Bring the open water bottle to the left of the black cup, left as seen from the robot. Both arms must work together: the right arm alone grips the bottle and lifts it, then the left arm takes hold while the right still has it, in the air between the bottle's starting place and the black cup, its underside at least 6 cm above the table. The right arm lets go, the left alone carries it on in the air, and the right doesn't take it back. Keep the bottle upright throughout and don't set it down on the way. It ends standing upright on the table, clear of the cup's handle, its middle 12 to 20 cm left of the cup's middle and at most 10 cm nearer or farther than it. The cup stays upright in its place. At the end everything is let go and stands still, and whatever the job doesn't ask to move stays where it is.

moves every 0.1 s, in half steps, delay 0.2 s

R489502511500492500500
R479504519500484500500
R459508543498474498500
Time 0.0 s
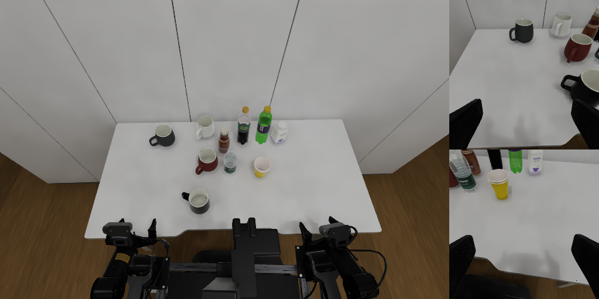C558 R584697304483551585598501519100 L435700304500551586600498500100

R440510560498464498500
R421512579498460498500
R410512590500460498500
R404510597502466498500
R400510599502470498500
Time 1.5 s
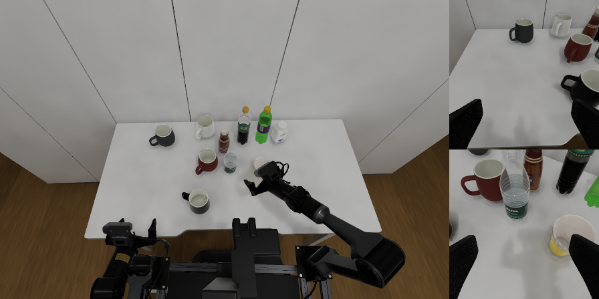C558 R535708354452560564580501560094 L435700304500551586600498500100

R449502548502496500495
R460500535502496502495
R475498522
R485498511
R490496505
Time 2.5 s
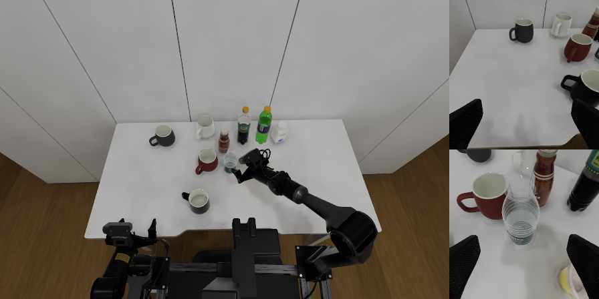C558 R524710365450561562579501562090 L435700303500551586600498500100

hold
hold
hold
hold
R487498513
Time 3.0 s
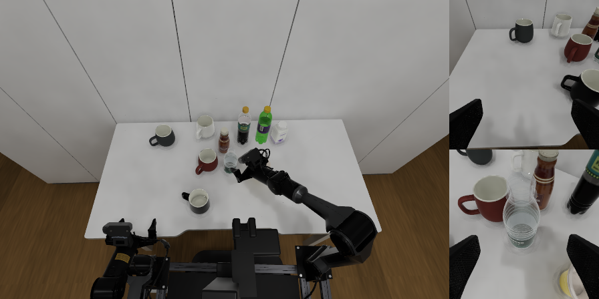C558 R523710366450560563578501562090 L435700303500551586600498500100

R476496526
R466494536500500498482
R468498536498500498482
R472502532498498496491
R483506521
R487506515496500496488
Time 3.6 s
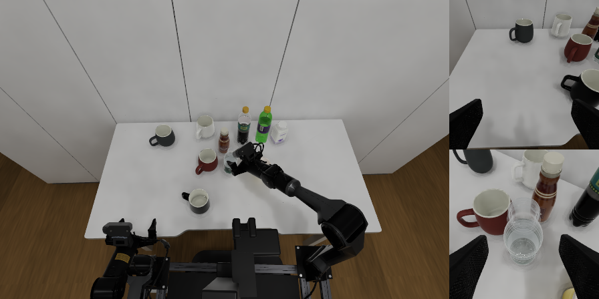C558 R517708372449558563578500563073 L435700303500551586600498500100

R489506513496500498488
R491506513496500498494
R493506513
R493506511
R495504510498502498495
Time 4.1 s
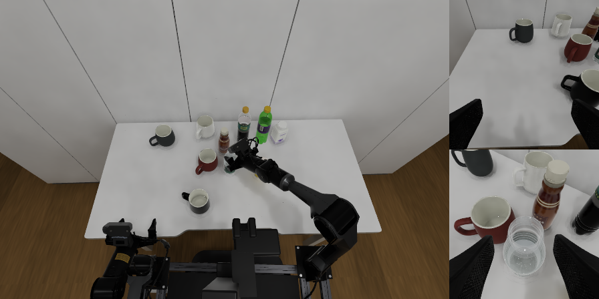C558 R514708376449559562577500563061 L435700303500551586600498500100

R495506510498502498495
R497504508
R498504504498500498460
R502504500498500498460
R504506498498500498460
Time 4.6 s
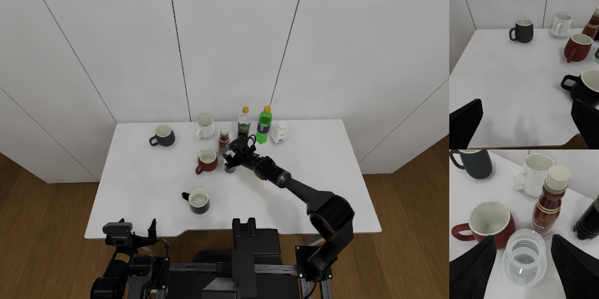C558 R512709379449559563578500563049 L435700303500551586600498500100

R504506498498500498463
R504506498498500498463
R504506498498500498463
R504506498
R504504498
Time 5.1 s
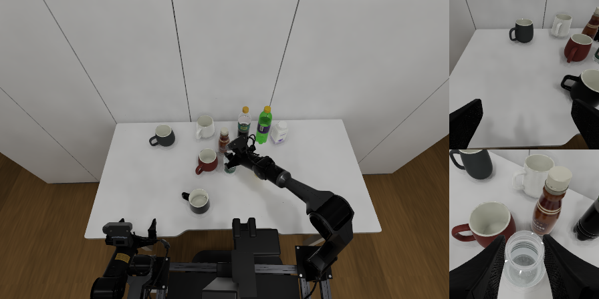C558 R512709379449559563577500563037 L435700303500551586600498500100

R504504498
R504504498
R504504498
R502504498
R502504498
R502504498
R502504498
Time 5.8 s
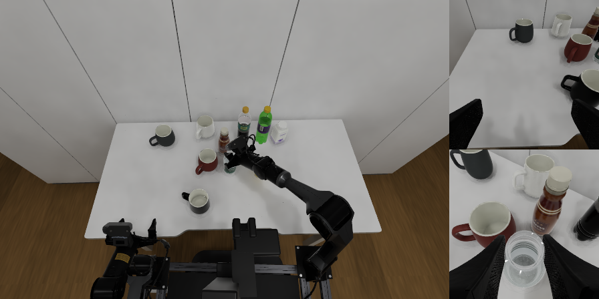C558 R511709379449559562577500564037 L435700303500551586600498500100

R502504498
R502504498
R500504498
hold
R500490500 L508500505500508500500
R502476500 L515498511500514500500
R500450500500498500490 L529496520500526500500
R498426502500496502490 L540496531500534500500
R490390497504482506490 L561494548500544502500
R482354495511470509490 L578494561500550502500
R471340484517456515490 L595492574500552502500
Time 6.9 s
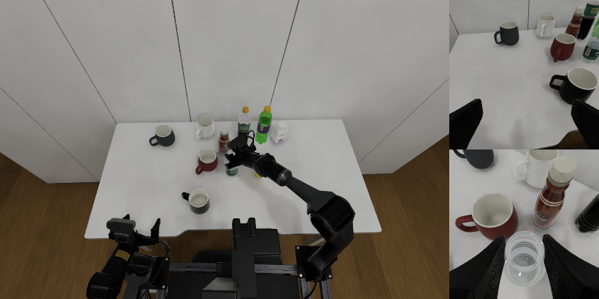C558 R512708376451567556576501565037 L440699306514550585599498485100

R464346472519450517490 L612490579500550500500
R463376462517448515490 L616488582502544500500
R463400456515448513490 L618486584502538500500
R463418456515448513490 L616482582504530498500
R463432456513450513490 L614476585504524496500
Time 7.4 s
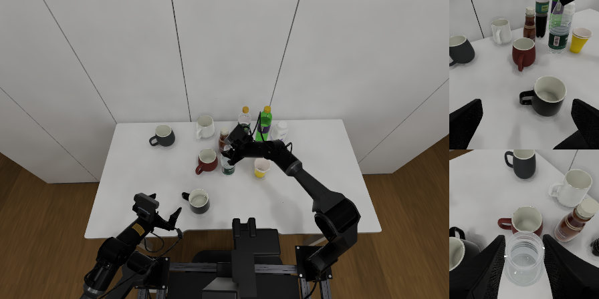C558 R507690368433566535550506586037 L459698321541552575588501452100

R465444462513454511490 L603476577504518496500
R470452468511458511490 L593478572504514496500
R474456478511464511490 L578482559502510496500
R477458484511470511490 L567486550502508498500
R482460493511480509490 L551488537502506498500
